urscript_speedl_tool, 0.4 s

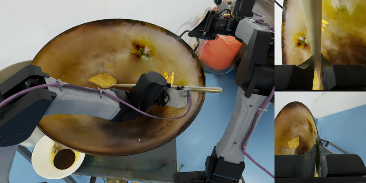R 243 454 694, -66 35 67, 71 58 40, 7. L 87 540 473, 51 40 76, 16 83 -54, 12. Camera 1418, 3 77 64, 100 -4 0

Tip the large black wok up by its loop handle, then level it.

speedl(in_tool([0.000, 0.000, 0.000, 0.00, 0.00, 0.00]), a=5) # right
rq_move(255) # right
speedl(in_tool([-0.008, 0.023, 0.013, -0.01, 0.00, 0.01]), a=5) # left
rq_move(255) # left
